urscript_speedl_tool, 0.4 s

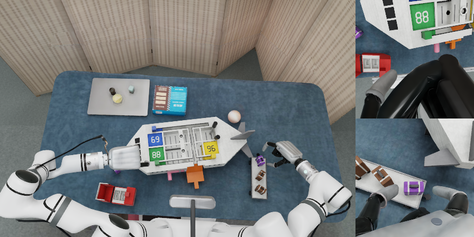R 403 1227 350, -68 73 -10, -23 -7 97, 52, tips 2 91 131, -7 136 148, -14 80 85, -30 80 74, -46 82 67. L -142 1056 277, 26 97 0, 97 -26 -1, 53, tips 10 88 132, 27 135 147, 22 86 74, 40 82 70, 57 84 61. Camera 1337, 1 92 40, 100 -1 0

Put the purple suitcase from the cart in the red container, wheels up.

speedl(in_tool([-0.012, 0.002, 0.029, 0.02, 0.11, 0.07]), a=5) # right
rq_move(102) # right
set_thumb([0.000, 0.000, 0.000]) # right
set_index([0.000, 0.000, 0.000]) # right
set_middle([0.000, 0.000, 0.000]) # right
set_ring([0.000, 0.000, 0.000]) # right
set_little([0.000, 0.000, 0.000]) # right
speedl(in_tool([0.000, 0.000, 0.000, 0.00, 0.00, 0.00]), a=5) # left
rq_move(98) # left
set_thumb([0.000, 0.000, 0.000]) # left
set_index([0.000, 0.000, 0.000]) # left
set_middle([0.000, 0.000, 0.000]) # left
set_ring([0.000, 0.000, 0.000]) # left
set_little([0.000, 0.000, 0.000]) # left
